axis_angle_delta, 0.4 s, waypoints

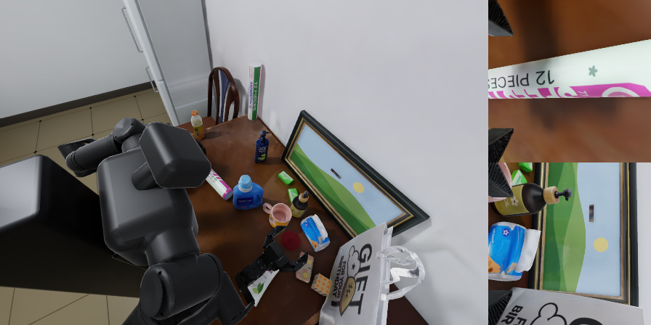R 373 -232 190, 95 12 -28, 12 -99 -1, 108. L 172 357 106, 34 -33 -88, 94 17 30, 107. Camera 89 -313 949, 29 53 -80, 88 -47 0

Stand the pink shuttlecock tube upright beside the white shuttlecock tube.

left position: -0.4 -1.1 -0.4; rotation: -0.77 0.30 0.57 5.4; gripper: 10.7
